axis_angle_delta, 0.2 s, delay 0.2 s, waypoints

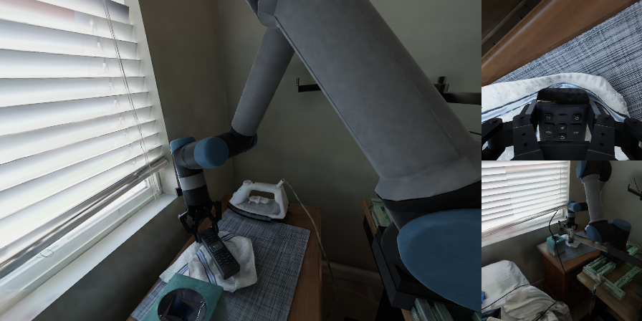R 511 -48 55, -24 20 -95, -63 -78 0, 47. Camera 227 361 490, 33 -87 -38, -94 -32 -7

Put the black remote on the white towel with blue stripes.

position: 0.0 0.0 -0.5; rotation: -0.14 -0.35 0.93 0.6; gripper: 0.6
